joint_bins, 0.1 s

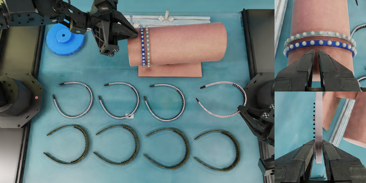R joints 78 -13 63 -46 84 56, -55 -302 117, 61 60 -52, 35 38 86, 8. L joints 28 -5 31 111 -23 -98, 152 25 211, 5 -84 -54, -100 -6 -1, 0. Camera -149 2 690, 26 3 -96, 1 -100 -2

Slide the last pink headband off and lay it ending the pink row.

126 136 131 125 119 137 0 128 128 128 128 128 128 0
